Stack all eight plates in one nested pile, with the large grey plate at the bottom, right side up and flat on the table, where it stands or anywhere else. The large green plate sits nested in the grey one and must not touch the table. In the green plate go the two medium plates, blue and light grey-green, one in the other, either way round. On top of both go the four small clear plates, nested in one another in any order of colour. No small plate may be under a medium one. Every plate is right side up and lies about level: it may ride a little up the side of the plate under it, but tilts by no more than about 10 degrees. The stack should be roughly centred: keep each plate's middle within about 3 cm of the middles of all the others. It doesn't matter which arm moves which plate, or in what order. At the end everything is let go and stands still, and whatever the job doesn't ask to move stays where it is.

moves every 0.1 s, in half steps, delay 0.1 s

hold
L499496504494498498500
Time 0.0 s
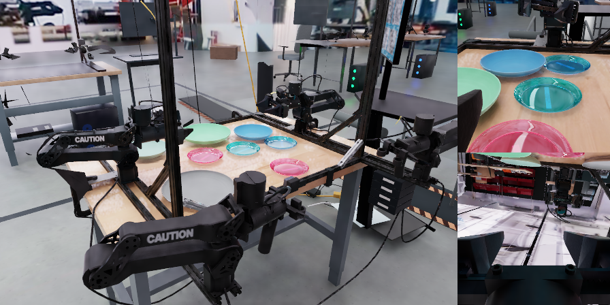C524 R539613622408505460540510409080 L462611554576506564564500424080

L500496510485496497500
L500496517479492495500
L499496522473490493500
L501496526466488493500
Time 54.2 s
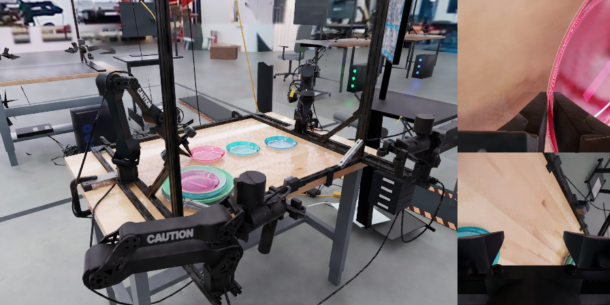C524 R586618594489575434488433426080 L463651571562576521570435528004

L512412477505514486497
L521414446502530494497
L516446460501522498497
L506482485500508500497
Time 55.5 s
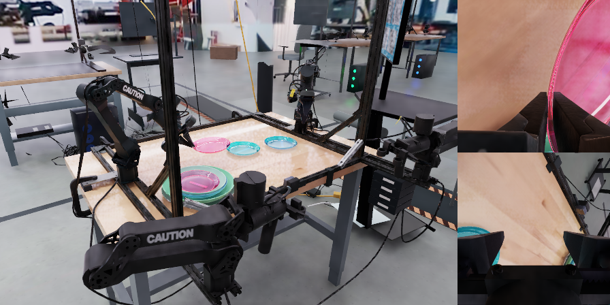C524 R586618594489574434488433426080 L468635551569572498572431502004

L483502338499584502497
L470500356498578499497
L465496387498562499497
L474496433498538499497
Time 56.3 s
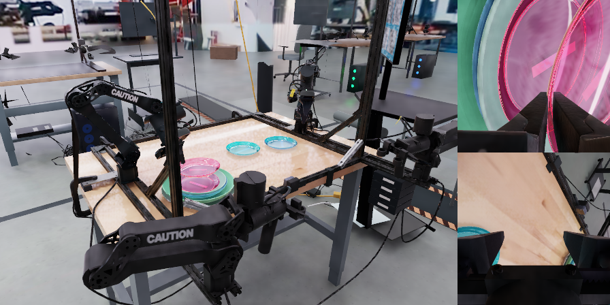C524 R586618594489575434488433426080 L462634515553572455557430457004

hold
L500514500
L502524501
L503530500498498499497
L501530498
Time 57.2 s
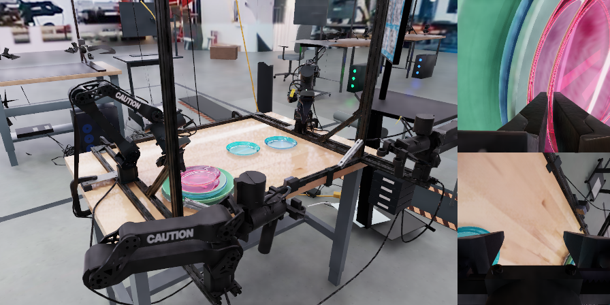C524 R586618594489575434488433426080 L463643515554571455557430457005

L502490497507500510515
L498488503517500522508
L491482509520500524513
L486478510518500523509
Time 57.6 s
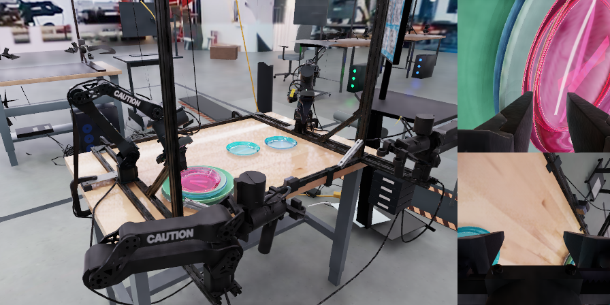C524 R586618594489575434488433426080 L463641515547579460563439453022

L485442511500500500512
L486408512486498482507
L509398526486492482500
L533406540495484494500
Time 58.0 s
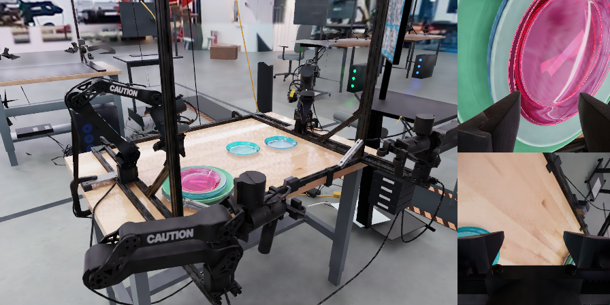C524 R586618594489575434488433426080 L461628517548578460563437454034

L525448530500488500500
L509484511
hold
hold
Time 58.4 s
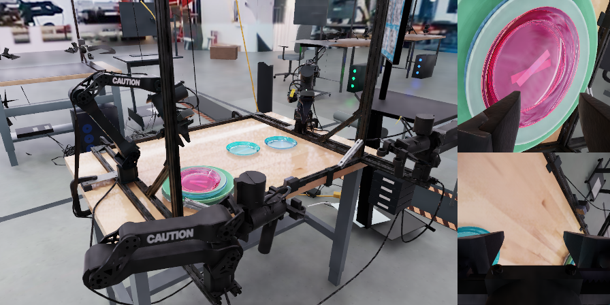C524 R586618594489575434488433426080 L465619522552577462565436459034

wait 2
L504502505500496500500
L517506524500490503500
L538510550501480506500
L559516576503470507500
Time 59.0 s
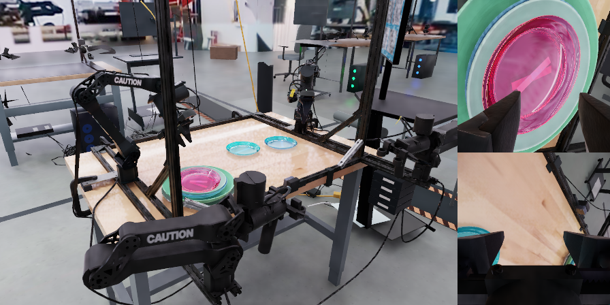C524 R586618594489575434488433426080 L467620525552578465567437461034

L571524597504460508500
L579532616505454506500
L585540629505448503500
L583548635502446501500
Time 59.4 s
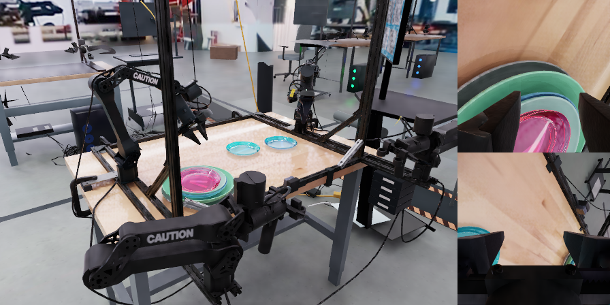C524 R586618594489575434488433426080 L481626545555581482579442480034

L578552639503444500500
L569556633501444498500
L560558626501446496500
L549556611500452493500
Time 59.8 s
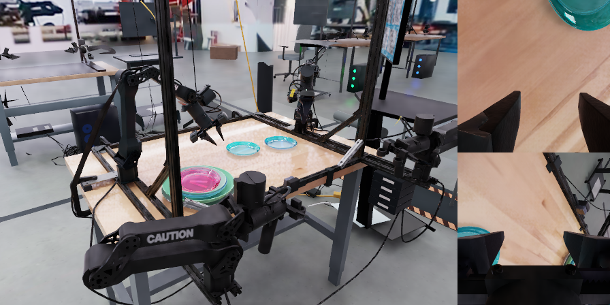C524 R586618594489575434488433426080 L495638572557582505581443511034

L535548592501460491500
L524536566502470494500
L513522541501482496500
L504510518501494498500
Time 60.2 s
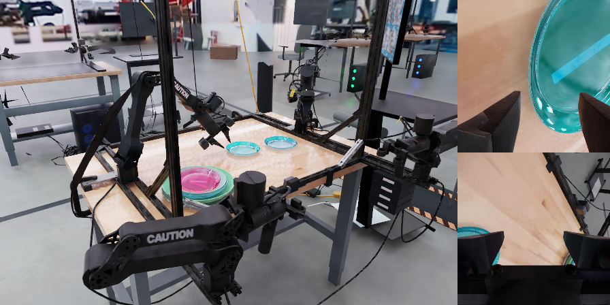C524 R586618594489575434488433426080 L502647589557579520574439530034

L502502504
hold
hold
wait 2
L500502503500500500488
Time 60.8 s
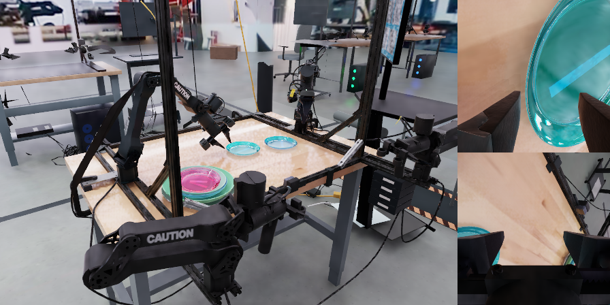C524 R586618594489575434488433426080 L502648590557579522573439531034

L499506502500500500488
L498510499499500502492
L500510497
L500510500
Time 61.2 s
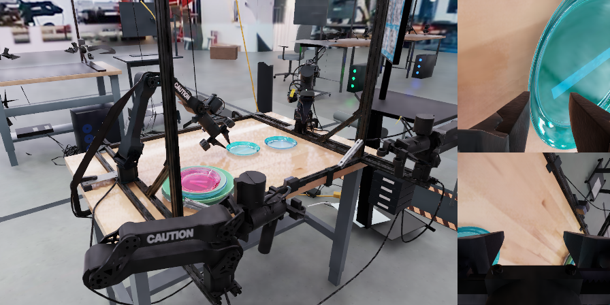C524 R586618594489575434488433426080 L502649590557579521573439531023

L498510499
L497510500
L498512499
L500512500
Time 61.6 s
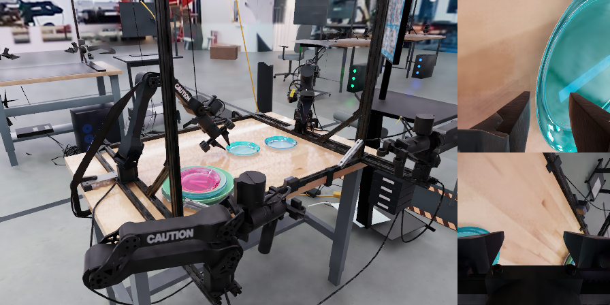C524 R586618594489575434488433426080 L502651590557580521573440532023

L500510500
L500510500
L498510499
L498510499
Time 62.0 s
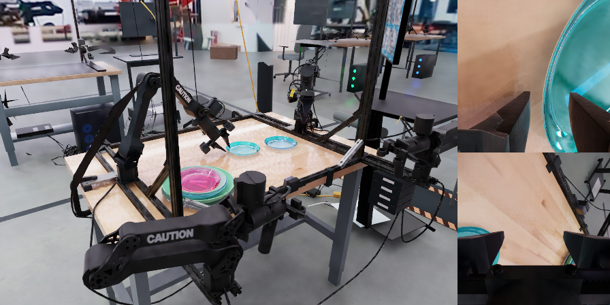C524 R586618594489574434488433427080 L502653590557580521573439532023

L498510499
L500510500
L498510499
L498510499
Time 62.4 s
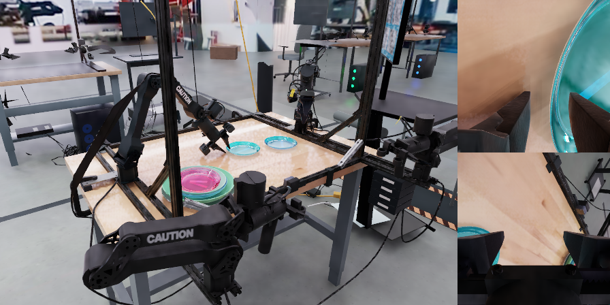C524 R586618594489574434488433427080 L502654590557579521573439531023

L498512499
L500500500
L500500500
L498504499
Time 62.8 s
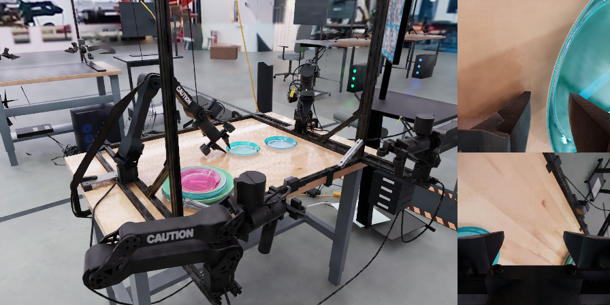C524 R586618594489574434488433427080 L502654590557579522573439531022

L498504499
L498500499
L498498499
L511496505
L521498508
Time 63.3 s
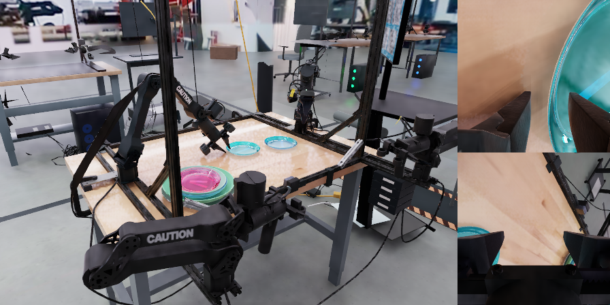C524 R586618594489574434488433427080 L502654591557579521573439531022

L527498510
L521498508501500498500
L509498504501500498486
L499500502501500498486
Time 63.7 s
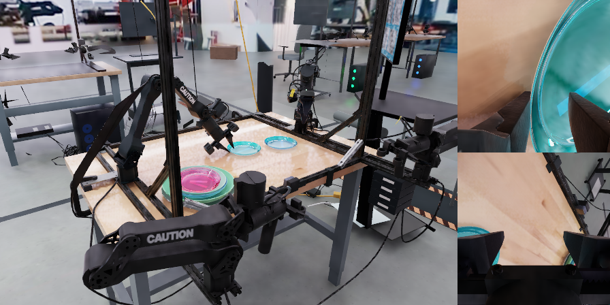C524 R586618594489574434488433427080 L507654592557579521573439531019

L497502498500500500484
L494506498500500500492
L496490499502500494500
L498478499505500489500
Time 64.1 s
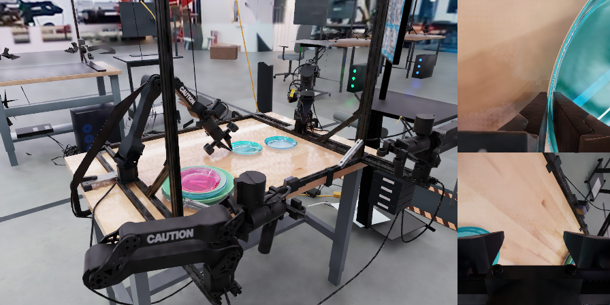C524 R586618594489574434488433427080 L506654592558579522572438531004

L498448499506500485500
L502424501508500481498
L493412475505508486498
L484414447502518494498
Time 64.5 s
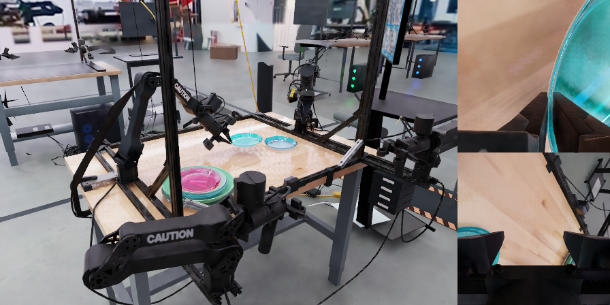C524 R586618594489574434488433427080 L506644592565572524566430528004

L487448459500514500498
L496482485
hold
hold
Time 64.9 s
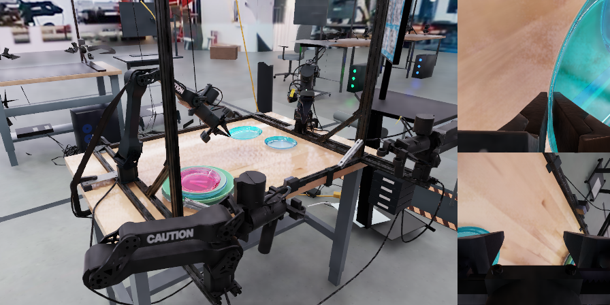C524 R586618594489574434488433427080 L504635586568571520567429523003

hold
hold
L495498489500504500498
L485496462500514503498
L470492422501530508498
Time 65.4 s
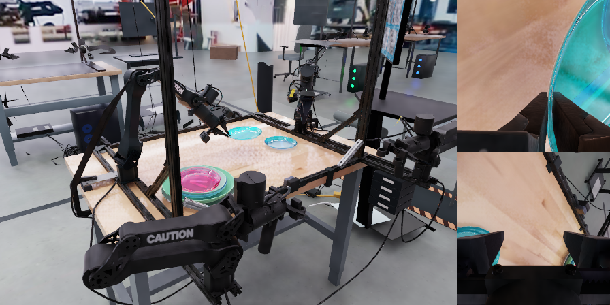C524 R586618594489574434488433426080 L504635584568571519568430522003

L452492385502544511498
L435494357502554511498
L418496343500562510498
L407500335498566506498
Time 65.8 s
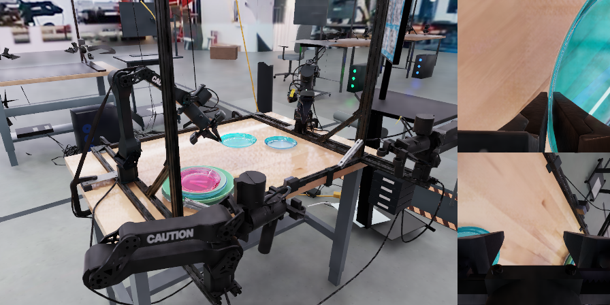C524 R586618594489574434488433426080 L493633560566575498575434499003

L398506336496564502498
L397510348497560498498
L405512368496554495498
L417512392495546494498
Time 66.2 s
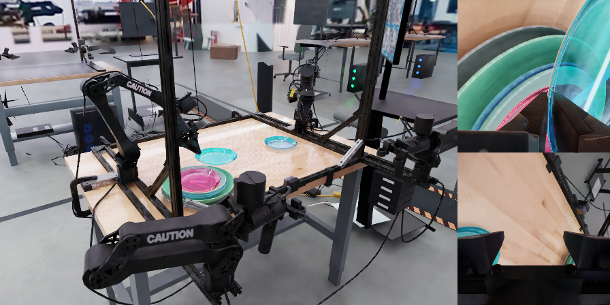C524 R586618594489574434488433426080 L476633532559575472570434472003

L437510420496534495498
L462506453498520496498
L484504481500508497498
L495500497
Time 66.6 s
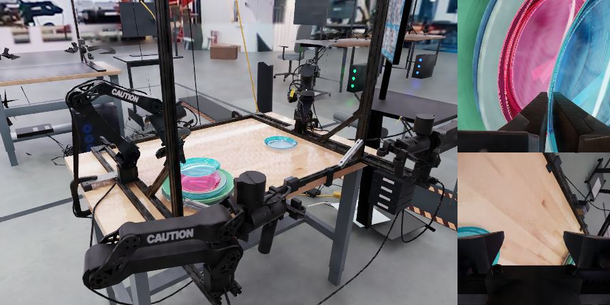C524 R586618594489574434488433426080 L463634515553572455558431457003

hold
hold
hold
hold
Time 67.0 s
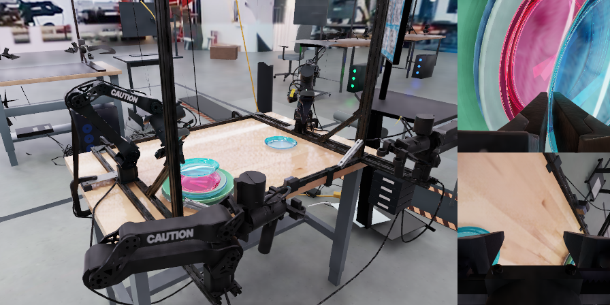C524 R586618594489574434488433426080 L462634515553572455558430457003

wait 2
L503512500
L502524501
L501532498
L500532500
L500530500
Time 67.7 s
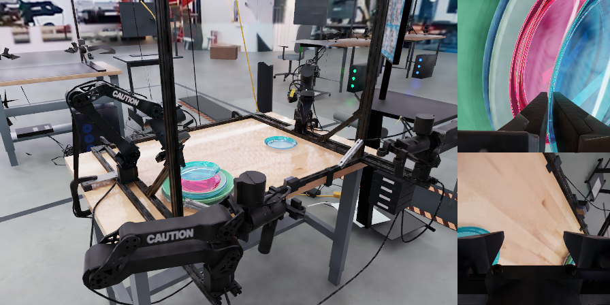C524 R586618594489574434488433426080 L463639515554571455557430457003

L504514498499500502514
L503500495499500502511
L501492498507500510516
L496490502517500522508
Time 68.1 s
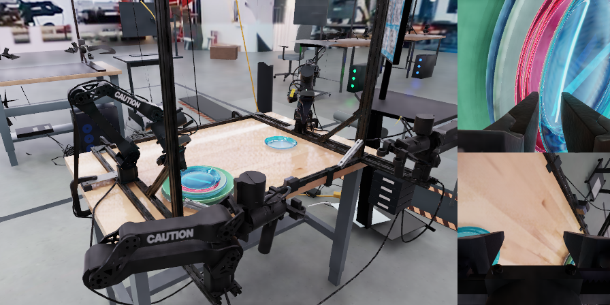C524 R586618594489574434488433426080 L463640514553572455558431457015

L491484509521500525513
L486478512518500523509
L486442512502500501511
L486408512486500482507
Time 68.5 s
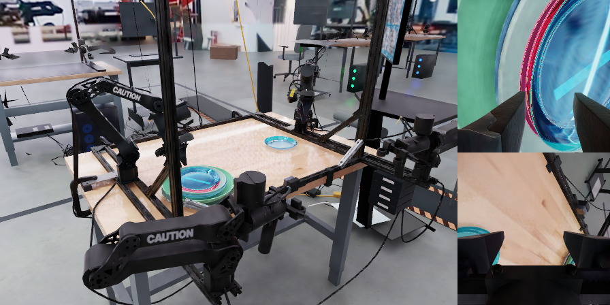C524 R586618594489574434488433426080 L461636516542583464567445450029

L503400527487488483500
L520408544496476492500
L517448532500480500500
L505484511500494500500
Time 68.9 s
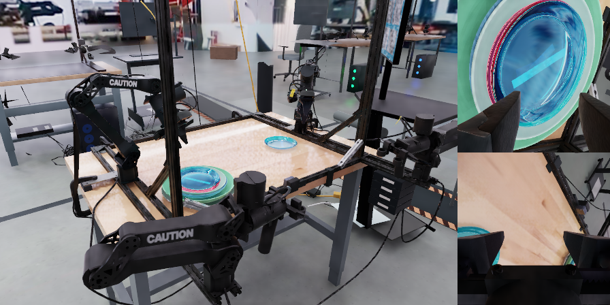C524 R586618594489574434488433426080 L463618522552577464566436459035

hold
hold
hold
hold
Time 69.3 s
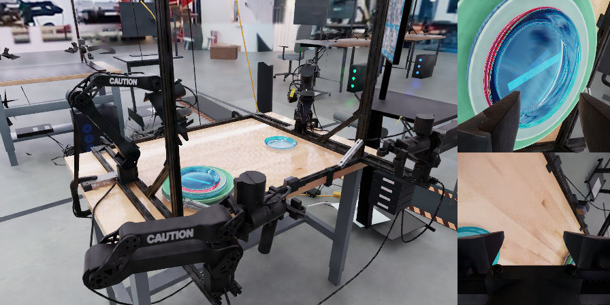C524 R586618594489574434488433427080 L463617522553577464566436460035

R498502499
R493506503503500502500
R488510506508500503500
R481514509509498504500
R473518513513498507500
R470522518515496506500
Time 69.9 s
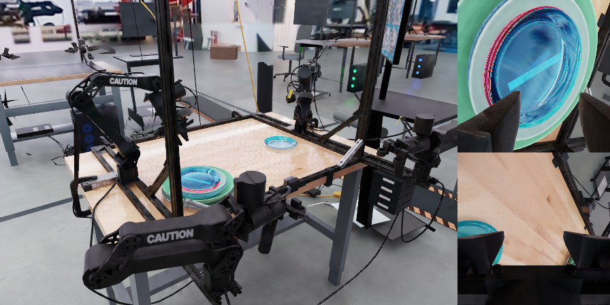C524 R583620595487577438490437423080 L463617522552577464566436460035

R467528523517496507500
R465528524518494506500
R465532529519492504500
R463530535520492502500
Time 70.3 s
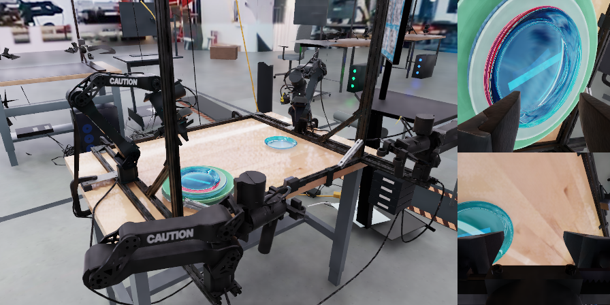C524 R577625600486584447495446416080 L463617522552577464566436460035

R465532539520490500500
R465532542518490498500
R469530544515490496500
R475530546513490492500
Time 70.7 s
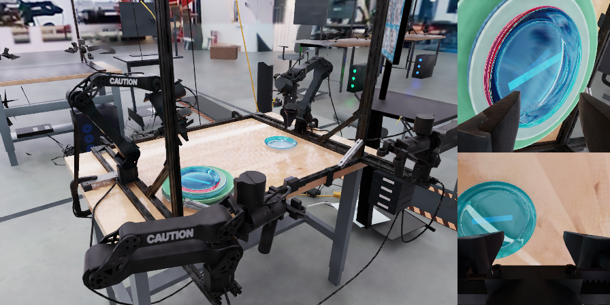C524 R570632608491591459500459409080 L463617522552577464566436460035

R478528548510490490500
R482526546505490489500
R486522547503490490500
R490520545498490489500
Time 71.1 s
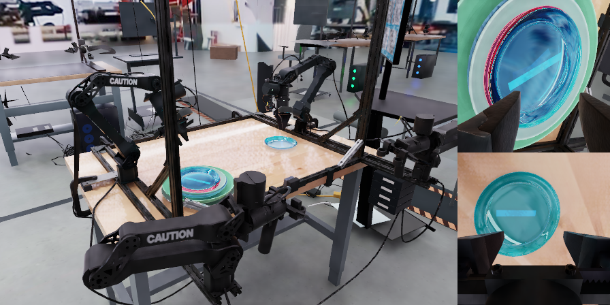C524 R566637617500593463503463407080 L463617522552577464566436460035

R493518541494490491500
R495514538491492491500
R497512535489492492500
R498510530486494495500
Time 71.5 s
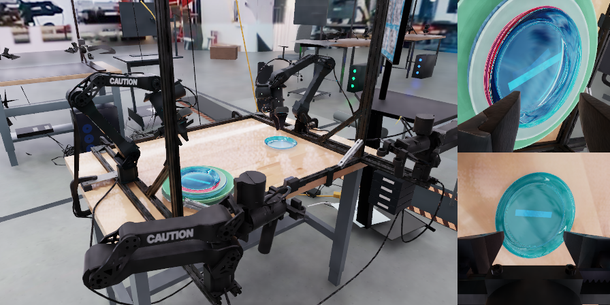C524 R565640625509591459506458409080 L463617522552577464566436460035

R497506528485496497500
R500504524484496498500
R501502523483496500500
R499502519484500501500
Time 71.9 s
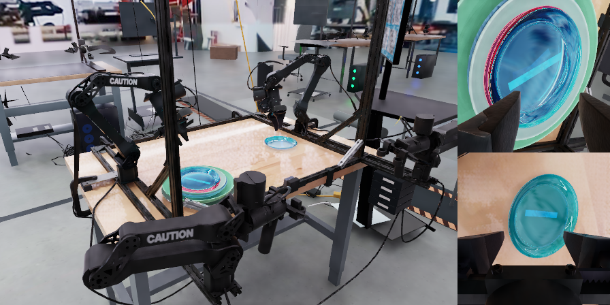C524 R564641630512585449508448415080 L463617522552577464566436460035

R500500517487502501500
R501500513489500502500
R500500510489500502500
R500500507492500501500
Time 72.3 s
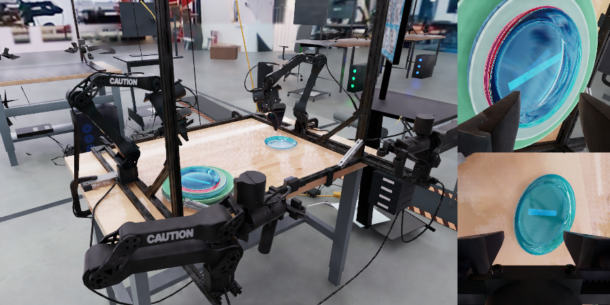C524 R564641632511581442508441420080 L463617522552577464566436460035

hold
hold
hold
hold
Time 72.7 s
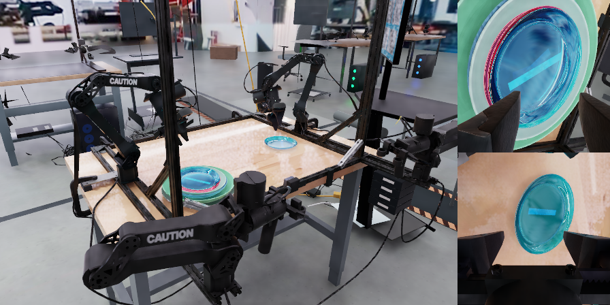C524 R564641633510579439508438422080 L463617522552577464566436460035

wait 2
R500504500500500500460
R500508500500500500460
R500510500499500502467
R501512498500500500486
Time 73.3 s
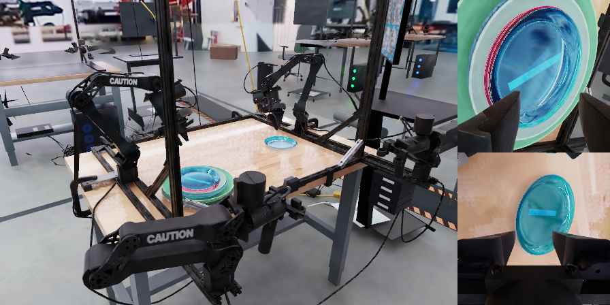C524 R564642633511578439508438422044 L463617522552577464566436460035

R500512500500500500495
R500510500
R500510500
R500510500
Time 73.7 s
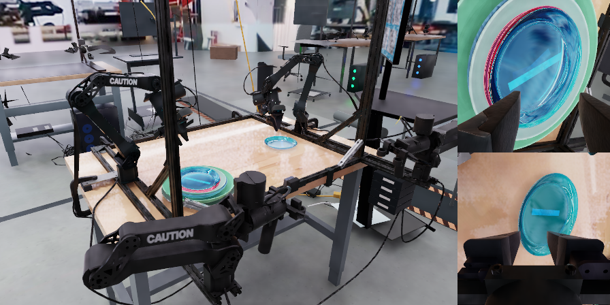C524 R564644633510578439508438422035 L463617522552577464566436460035

R502512501
R503512500
R500510500
R500506500
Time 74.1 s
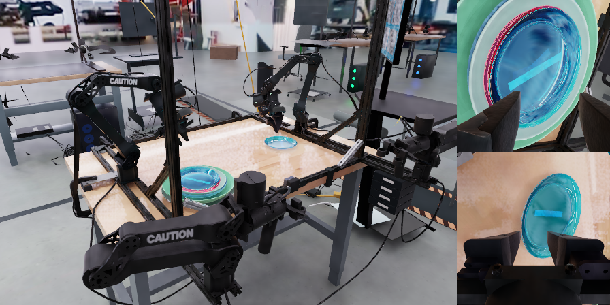C524 R564646633510578439508438422035 L463617522552577464566436460035

R500506500500500500486
R502510501500500500486
R502512501502500501492
R500510500
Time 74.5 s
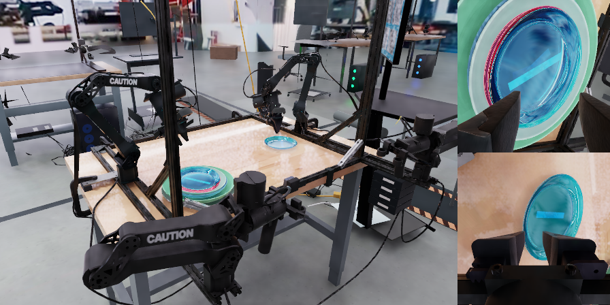C524 R564648633510578439508438422023 L463617522552577464566436460035

R500510500
R502510501
R502512501
R500512500
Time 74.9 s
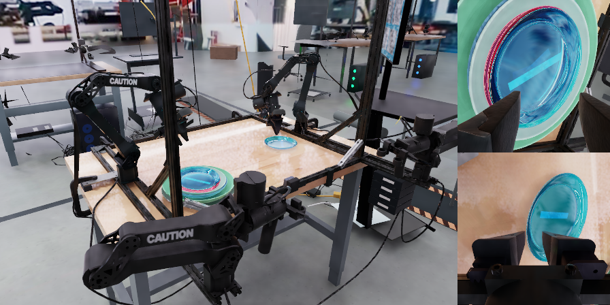C524 R564650633510579439509438422022 L463617522552577464566436460035

R503512500
R502510501
R500508500
R500508500
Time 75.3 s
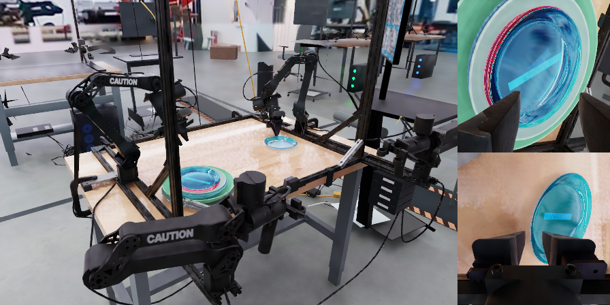C524 R564652633509579439509438422022 L463617522552577464566436460035

R503510500
R503510500
R502510501
R500508500
